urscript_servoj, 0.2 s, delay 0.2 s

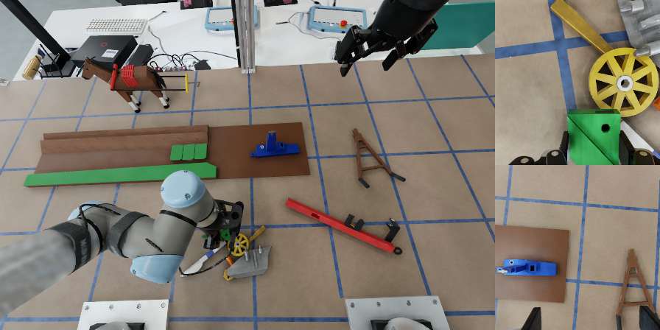R joints 88 -85 85 -101 -89 -6, 581 -254 361, 16 1 -99, 9 -100 1, 88. L joints -109 -99 -135 -42 83 80, 298 96 19, -15 -10 -98, -98 16 13, 46. Camera 219 -14 696, 41 3 -91, -2 -100 -5
servoj([1.5425, -1.4885, 1.4917, -1.7577, -1.5599, -0.1107]) # right
rq_move(0) # right
servoj([-1.8949, -1.7311, -2.3531, -0.7283, 1.4474, 1.4034]) # left
rq_move(121) # left

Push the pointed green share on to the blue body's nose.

servoj([-1.8950, -1.6268, -2.3116, -0.8741, 1.4475, 1.4033]) # left
rq_move(237) # left
